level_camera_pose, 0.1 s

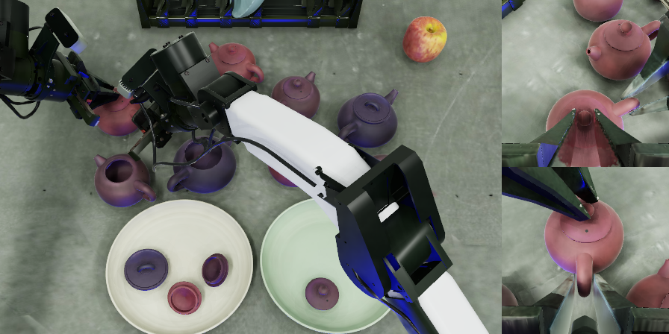R -156 680 500, -59 72 37, 53 0 85, 14. L -209 648 529, 57 72 40, 57 0 -82, 14. Camera 724, 1 85 52, 100 -1 0
R461670375441572537553500585014 L448662382557572540557500418014

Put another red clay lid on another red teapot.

R461670375441572537553500585025 L448662382557572540558500418026
